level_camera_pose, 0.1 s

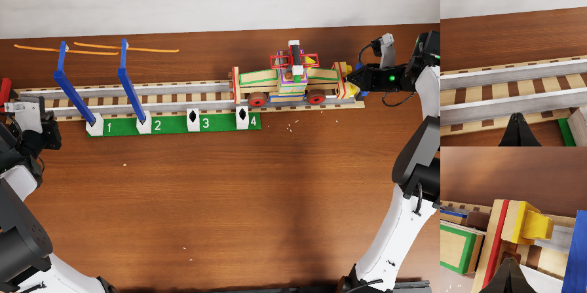R 340 815 522, -59 67 46, 81 52 28, 0. L -420 804 406, 6 47 88, 100 0 -6, 0. Camera 899, 0 93 37, 100 0 0
R585704380441567546581552528000 L395701352506547588600500494000

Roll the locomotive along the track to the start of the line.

R582705380441567545580553527000
